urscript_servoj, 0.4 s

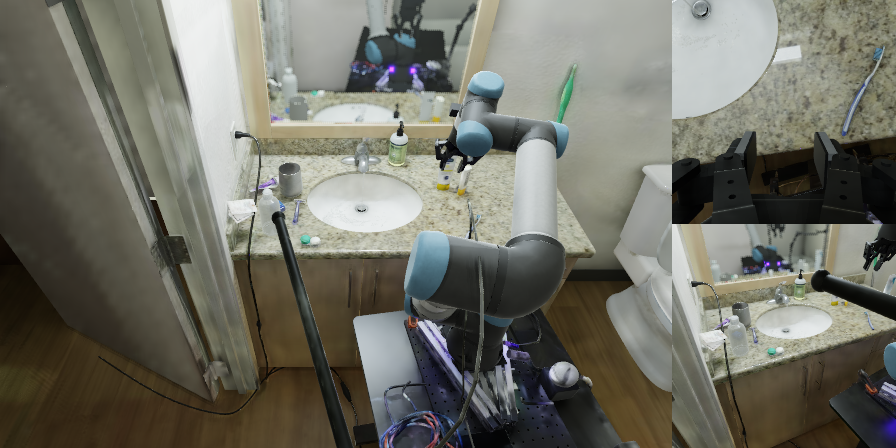R joints -206 -122 114 -97 -83 -8, 360 4 303, 27 0 -96, -29 -95 -8, 39. Camera -574 487 1015, 72 -12 -69, -16 -99 1
servoj([-3.5987, -2.1216, 1.9969, -1.6884, -1.4540, -0.1344])
rq_move(138)

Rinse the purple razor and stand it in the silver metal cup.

servoj([-3.3994, -1.8991, 1.9989, -2.0224, -1.4793, -0.1097])
rq_move(139)
